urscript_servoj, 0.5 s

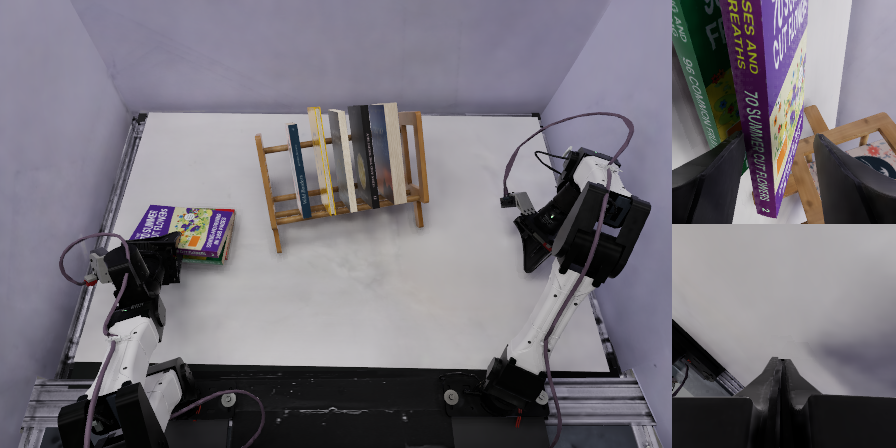R joints -26 130 99 -88 -15 -64, 274 -422 39, -30 44 -85, 47 -70 -53, 0. L joints 17 55 15 9 6 -76, 298 349 98, 85 17 -49, 51 -8 85, 49. Camera -157 14 953, 51 -1 -86, -1 -100 0
servoj([-0.4492, 2.2659, 1.7211, -1.5286, -0.2635, -1.1093]) # right
rq_move(255) # right
servoj([0.3008, 0.9528, 0.2680, 0.1629, 0.0974, -1.3298]) # left
rq_move(118) # left

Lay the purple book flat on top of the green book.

servoj([0.3268, 0.9803, 0.2572, 0.0756, 0.1187, -1.3039]) # left
rq_move(117) # left
